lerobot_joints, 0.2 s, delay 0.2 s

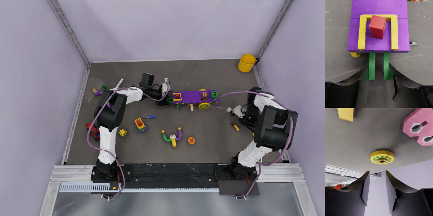R joints -16 95 57 -59 14 -64, 198 -441 50, -20 -20 -96, 75 -66 -2, 28. L joints -23 122 77 -5 52 45, 403 9 32, 5 -87 -48, -100 -5 0, 31. Camera -162 12 954, 49 4 -87, 0 -100 -4
{"right_j1.pos": -16.4, "right_j2.pos": 95.5, "right_j3.pos": 57.3, "right_j4.pos": -59.4, "right_j5.pos": 14.4, "right_j6.pos": -64.1, "right_grip.pos": 32, "left_j1.pos": -23.1, "left_j2.pos": 122.5, "left_j3.pos": 77.3, "left_j4.pos": -5.5, "left_j5.pos": 51.7, "left_j6.pos": 44.9, "left_grip.pos": 34}

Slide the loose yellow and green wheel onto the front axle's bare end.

{"right_j1.pos": -17.0, "right_j2.pos": 94.6, "right_j3.pos": 57.5, "right_j4.pos": -57.6, "right_j5.pos": 13.8, "right_j6.pos": -64.9, "right_grip.pos": 32, "left_j1.pos": -23.1, "left_j2.pos": 122.5, "left_j3.pos": 77.3, "left_j4.pos": -5.5, "left_j5.pos": 51.7, "left_j6.pos": 44.9, "left_grip.pos": 0}
